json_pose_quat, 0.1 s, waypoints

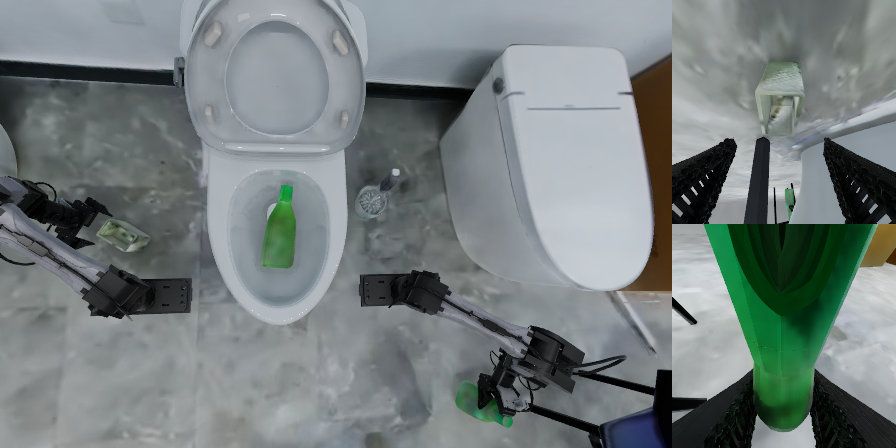R -361 -627 217, -86 28 -43, 30 95 3, 45. L 200 522 172, -11 -32 -94, 87 -49 7, 93. Camera 2 3 1309, 18 -16 -97, -3 -99 16
{"right": {"position": [-0.361, -0.627, 0.217], "rotation": [0.525, -0.122, -0.837, -0.092], "gripper": 0.045}, "left": {"position": [0.200, 0.522, 0.172], "rotation": [0.114, 0.854, 0.492, -0.128], "gripper": 0.093}}

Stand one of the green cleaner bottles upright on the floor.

{"right": {"position": [-0.373, -0.617, 0.183], "rotation": [0.580, -0.163, -0.792, -0.101], "gripper": 0.001}, "left": {"position": [0.201, 0.521, 0.172], "rotation": [0.113, 0.855, 0.488, -0.132], "gripper": 0.094}}
